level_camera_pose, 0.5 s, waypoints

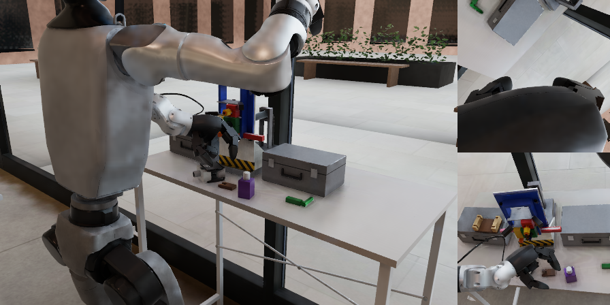R 162 -15 828, 33 80 51, -17 -48 86, 53, tips -27 55 130, -29 117 127, -56 47 56. L -15 283 859, 37 66 -65, 91 -13 38, 43, tips 13 51 126, 11 102 132, 44 34 51. Camera 381, 0 30 95, 100 0 0
R541496457533580551483452586053t500500500i500500500m500500500 L496571465537566435591487538043t500500500i500500500m500500500

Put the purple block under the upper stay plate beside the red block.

R541496457533580551483452586057t500501500 L507580468554569452556514582048i500499500
